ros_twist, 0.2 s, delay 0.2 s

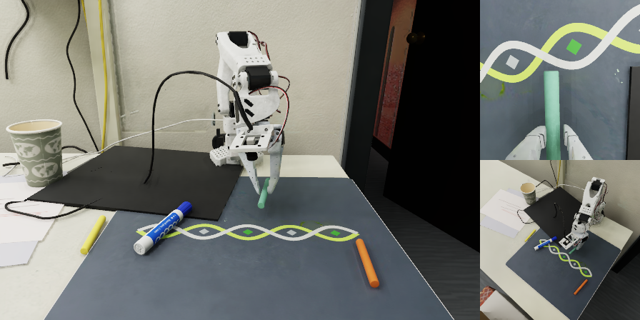R 183 91 46, 30 15 -94, -2 -99 -17, 9. Camera 654 133 264, -92 -17 -35, -19 98 1

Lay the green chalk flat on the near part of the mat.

twist: {linear: {x: -0.062, y: -0.021, z: -0.020}, angular: {x: 0.00, y: 0.00, z: 0.04}}
gripper: {position: 0.000}
